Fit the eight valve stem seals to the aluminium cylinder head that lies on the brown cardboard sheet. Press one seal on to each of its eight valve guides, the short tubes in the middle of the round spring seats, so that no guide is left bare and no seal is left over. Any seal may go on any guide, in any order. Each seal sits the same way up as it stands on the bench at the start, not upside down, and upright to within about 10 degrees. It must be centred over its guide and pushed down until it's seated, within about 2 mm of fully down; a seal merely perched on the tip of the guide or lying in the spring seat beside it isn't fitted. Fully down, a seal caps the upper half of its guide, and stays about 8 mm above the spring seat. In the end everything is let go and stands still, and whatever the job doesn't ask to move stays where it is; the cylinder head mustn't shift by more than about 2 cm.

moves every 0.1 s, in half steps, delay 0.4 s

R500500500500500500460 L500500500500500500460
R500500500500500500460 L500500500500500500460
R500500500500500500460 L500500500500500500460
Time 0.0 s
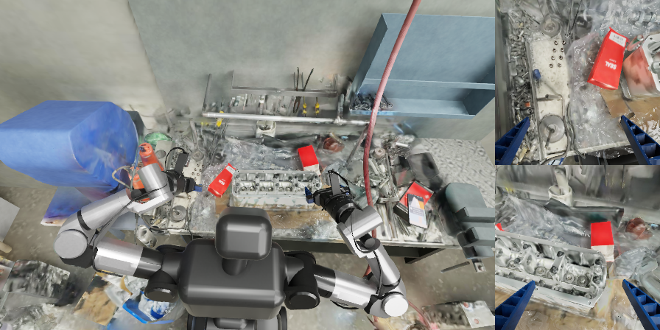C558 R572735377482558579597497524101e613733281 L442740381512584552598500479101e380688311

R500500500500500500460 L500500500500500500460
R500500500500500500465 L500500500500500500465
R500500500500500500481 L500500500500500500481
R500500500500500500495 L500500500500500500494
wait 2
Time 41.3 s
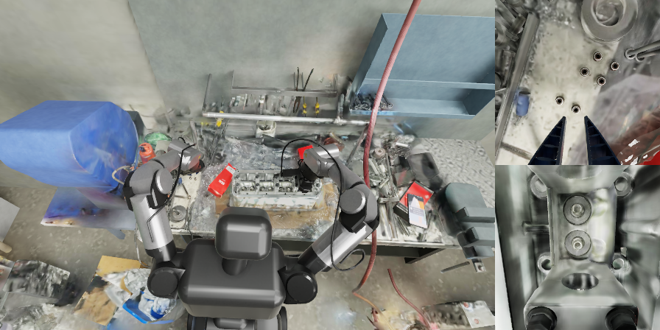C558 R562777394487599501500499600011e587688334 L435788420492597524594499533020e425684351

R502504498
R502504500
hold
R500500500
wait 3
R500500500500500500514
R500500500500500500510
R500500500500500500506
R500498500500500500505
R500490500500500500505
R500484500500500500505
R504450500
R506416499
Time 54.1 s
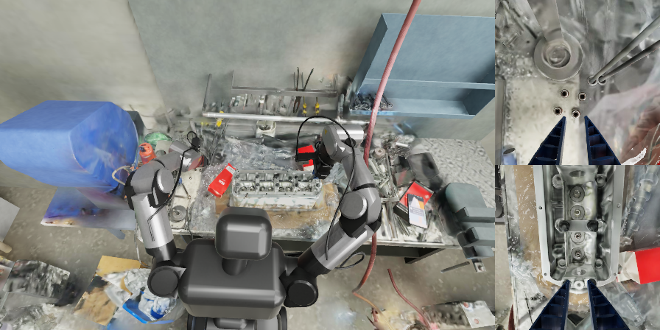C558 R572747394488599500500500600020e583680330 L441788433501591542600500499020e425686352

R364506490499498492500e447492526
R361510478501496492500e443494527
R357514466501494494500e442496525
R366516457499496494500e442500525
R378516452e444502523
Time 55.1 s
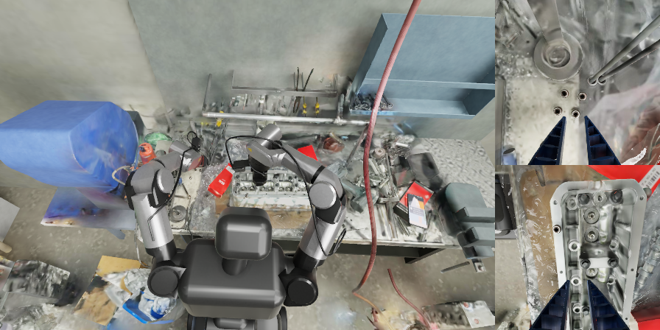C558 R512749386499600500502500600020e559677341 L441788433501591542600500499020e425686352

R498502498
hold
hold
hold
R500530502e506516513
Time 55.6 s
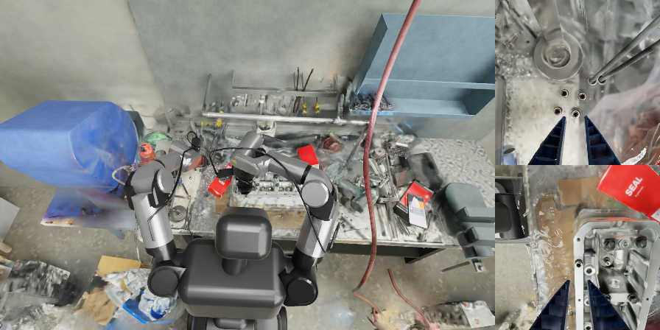C558 R501751379500600500500500600020e554679344 L441788433501591542600500499020e425686352

R500582502e516546534
R500594496e518554538
R499552492e508532521
R498512496
R500500498
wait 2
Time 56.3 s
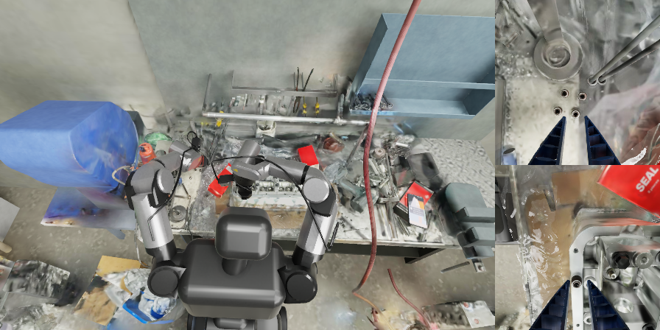C558 R501764380500600501501499600020e556685348 L441788433501591542600500499020e425686352

hold
R500498500500500500480
R500500500500500500480
R500500500500500500489
R500500500500500500489
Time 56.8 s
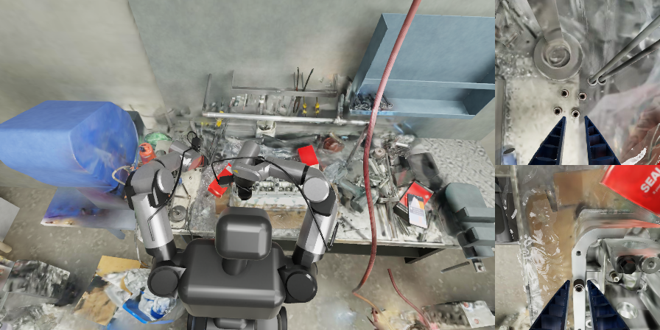C558 R501765379500600500500500600020e556686349 L441788433501591542600500499020e425686352

R500500500500500500489
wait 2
R500450500
R500400500
R494426505
R494476505e492480487
R500500500e493488493
hold
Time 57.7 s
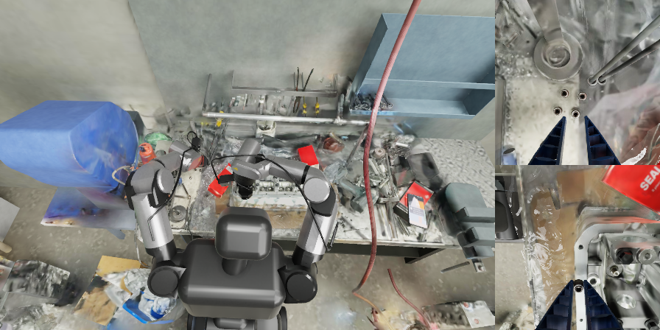C558 R502759379501600499500501600011e556685348 L441788433501591542600500499020e425686352

hold
hold
R511500505e502498498
R539500520500498498490e513494492
R575500538502500496490e526488485
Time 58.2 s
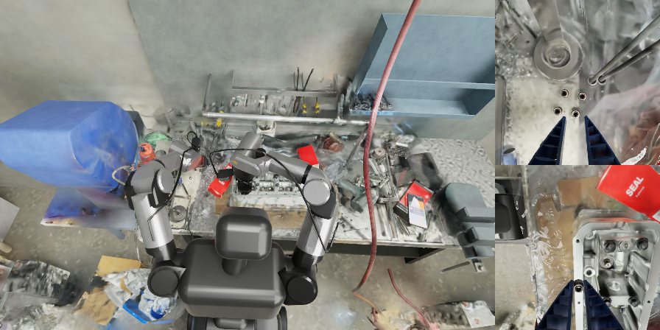C558 R501752379500600500500500600011e555680345 L441788433501591542600500499020e425686352

R606500550e540486477
R629498552e547486472
R642498548e551488470
R641498536e549490470
R628498524500504502490e543494471
R600498515e533496476
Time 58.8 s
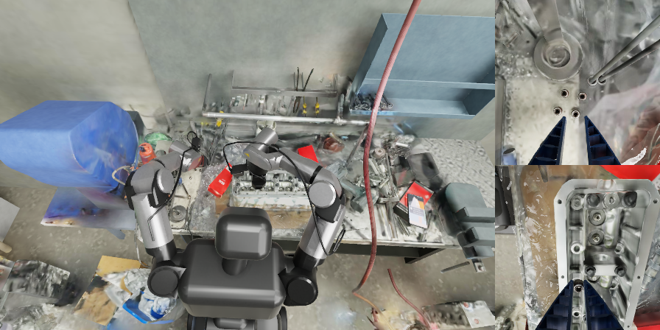C558 R518753387501600500498500600011e561678341 L441788433501591542600500499020e425686352

R563498509e520498486
R525498503e507498493
hold
hold
hold
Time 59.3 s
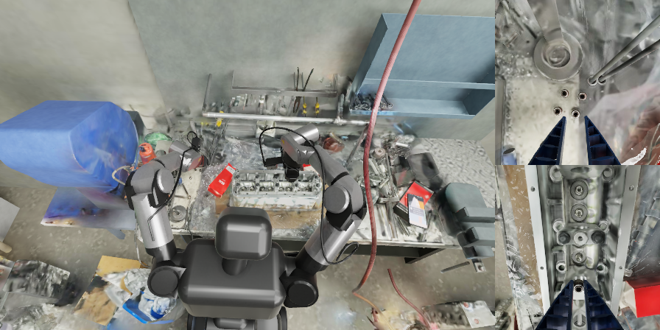C558 R548753394501600500499500600011e572677335 L441788433501591542600500499020e425686352

hold
R502528502e507510507
R503590506500502500490e518532520
R502636496e528550531
R498616484e525546525
R494554487e511522511
R496514496
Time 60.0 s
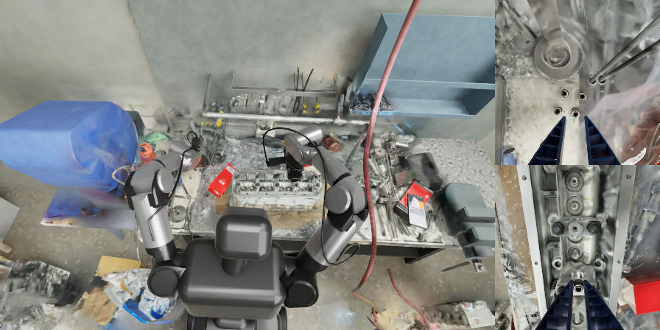C558 R550757396501600502500498600011e574678335 L441788433501591542600500499020e425686352

hold
hold
hold
hold
R498502498
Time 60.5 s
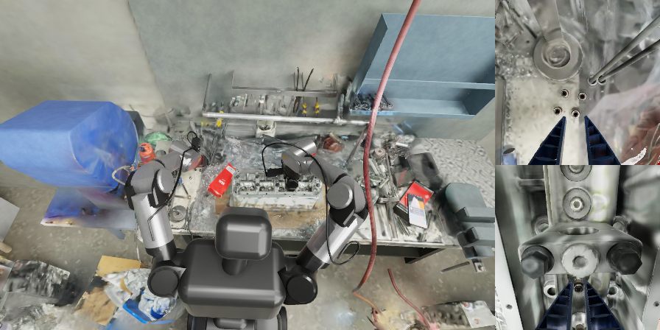C558 R550774394501600501500499600011e577685339 L441788433501591542600500499020e425686352

R498506498
R500508498
R502510498
R502510500
R502510500
R502510498
R502510498
R502506498
R504504500
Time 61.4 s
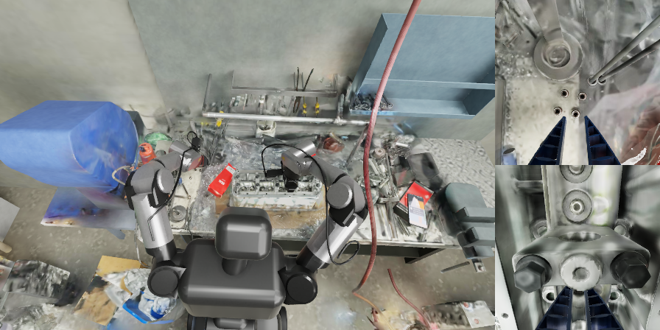C558 R549776394500600501500499600011e577685339 L441788433501591542600500499020e425686352

R504504500
R502504498
R502504498
R504504500
R504504500
R502504498
R502502498498500500514
R504500500498500500510
R504498498500500500506
hold
R502492498
R502484498
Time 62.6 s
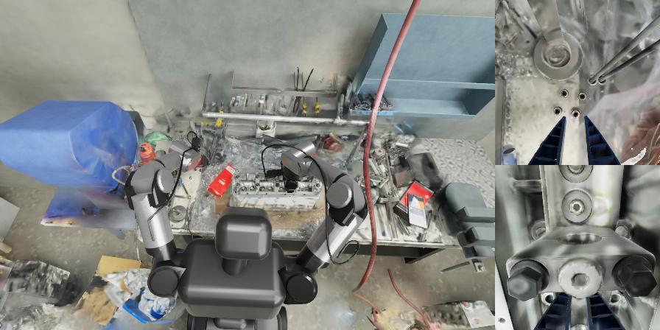C558 R549777394500600500500500600015e577685340 L441788433501591542600500499020e425686352

R502446498
R500410500
R497386506
R497380506
R531392506e487466473
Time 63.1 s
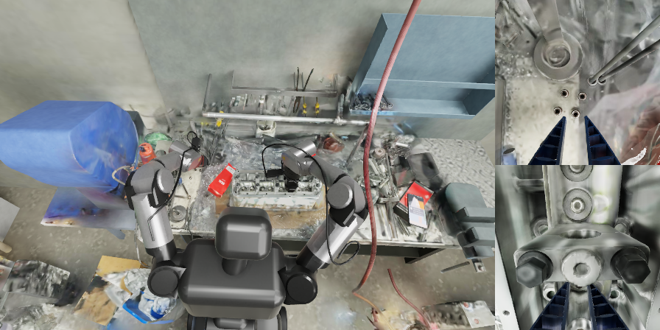C558 R550774394501600500500500600019e577684339 L441788433501591542600500499020e425686352

R565408505e497472472
R555448502
R514482502
hold
hold
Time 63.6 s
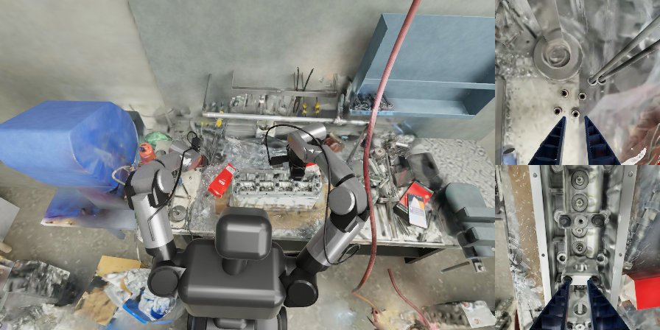C558 R554748394500600500499500600019e575678334 L441788433501591542600500499020e425686353

hold
L498524500e503512508
L498566500e509532523
L496578496e511538525
L495546493e506522513
L498510498
hold
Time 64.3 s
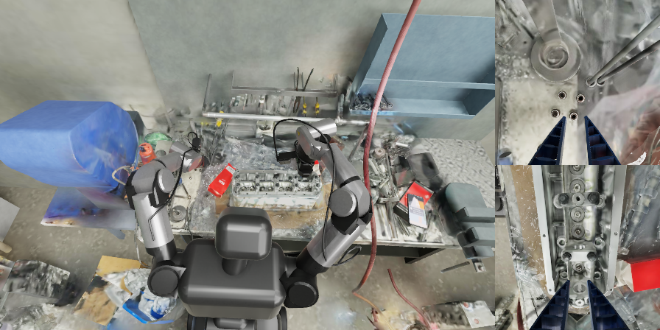C558 R558744394500600500500500600019e575676332 L441791433501590543600499499020e425687353

hold
hold
L498502500500500500480
L498502500500500500480
L498500500500500500489
L500500500500500500489
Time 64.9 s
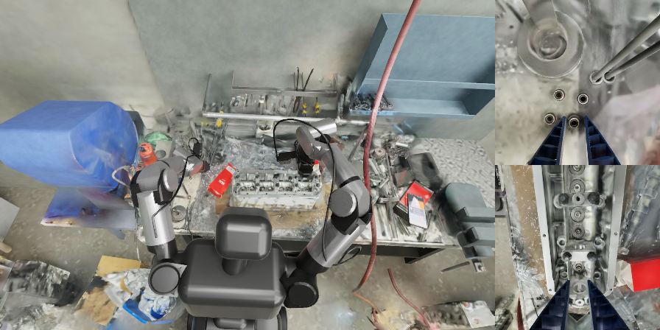C558 R558744394500600500500500600019e575676332 L441799432501591542600500499020e426691356

L500500500500500500489
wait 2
L502468498
L504436496
L527408487502514500490
L541398473502528500490
L556400461502534498490e452458453
L563408454502534498490e457466455
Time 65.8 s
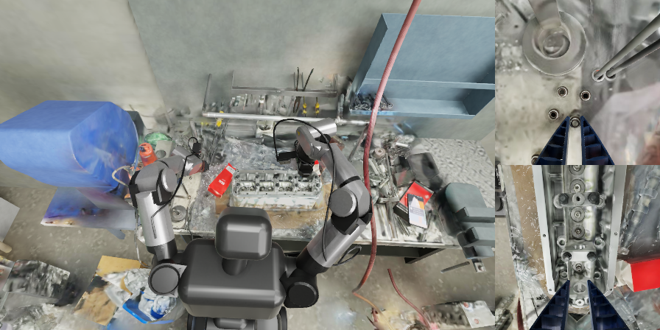C558 R558744394500600500500500600019e575676332 L440795432500591541600500499012e425689354

L566414448500534498490
L565412450500532498490
L565412450502532498490
L566412448502532498490
L541448469500518498490
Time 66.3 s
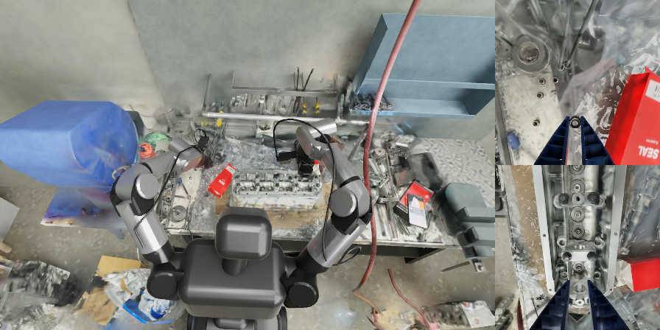C558 R558744394500600500500500600019e575676332 L452772422511591540596501473012e417678344

L515482492
hold
hold
hold
L553490468500520500490e511490495
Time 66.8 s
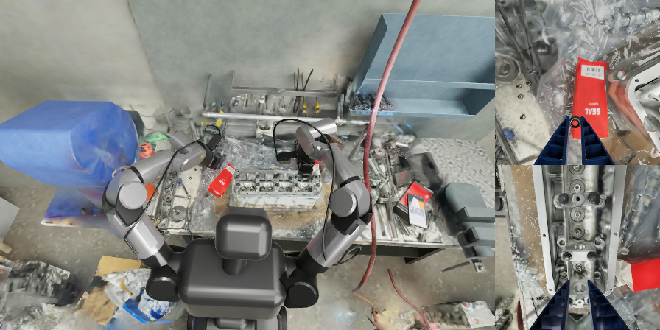C558 R558744394500600500500500600019e575676332 L465754412520591537588500452012e414673336

L660474383502566498490e540472481
L721470305502598500490e561456467
L663482324500578502490e553464470
L563496416500534502490e524484485
L510500483502506502490
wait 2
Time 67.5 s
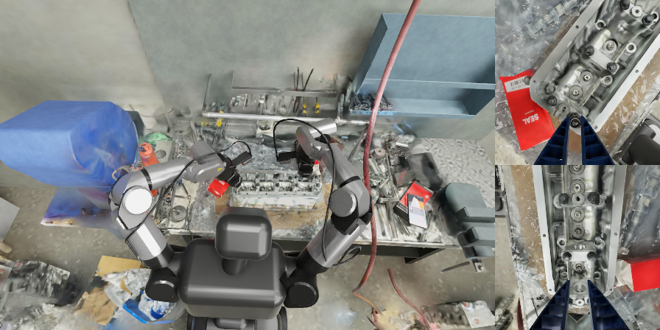C558 R558744394500600500500500600019e575676332 L495750386535591523556499417012e421668333

hold
hold
L500528504e503508512
L502576504e508520533
L503590494e510522537
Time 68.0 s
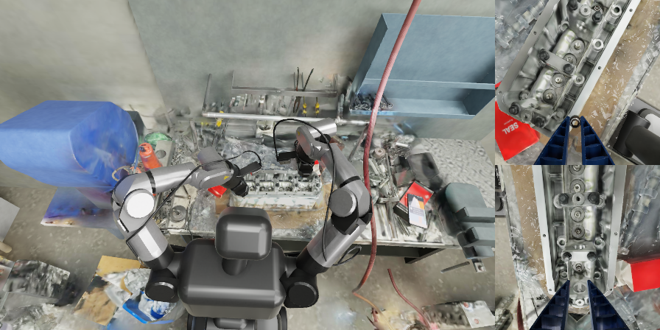C558 R558744394500600500500500600019e575676332 L500750380537591521549500413012e424666332

L503550488e506512521
L502510496
hold
hold
hold
L500504500
